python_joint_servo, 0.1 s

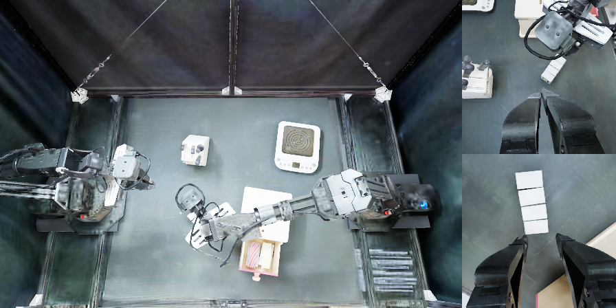R joints 13 37 -31 -13 76 65, -87 78 97, 18 16 -97, 65 -76 0, 30. L joints 4 -51 42 -8 54 11, -3 220 268, -7 -70 -71, -100 9 0, 0. Camera -214 21 1057, 35 -1 -94, -1 -100 1
right.servo_j([0.221, 0.643, -0.536, -0.219, 1.332, 1.140])
right.gripper.move(0.030)
left.servo_j([0.076, -0.883, 0.728, -0.137, 0.948, 0.186])
left.gripper.move(0.000)

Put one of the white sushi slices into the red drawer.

right.servo_j([0.194, 0.723, -0.651, -0.212, 1.335, 0.998])
right.gripper.move(0.029)
